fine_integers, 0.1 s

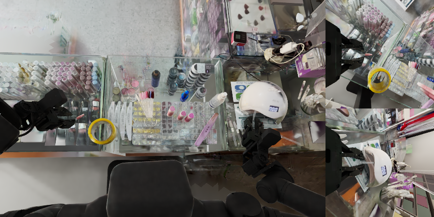R 324 -489 16, 78 -37 -50, -43 -90 0, 18. L 319 308 39, 19 -28 -94, -84 -54 0, 23. Camera 146 3 860, 25 -9 -96, -1 -100 9
32429,-48933,1598,24811,-5578,14331,1779,31903,30846,3893,25846,-14097,4552,2307

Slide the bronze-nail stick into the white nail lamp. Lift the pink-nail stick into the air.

30011,-48646,3128,25181,-4834,14173,1757,31891,30822,3896,25847,-14083,4563,2232
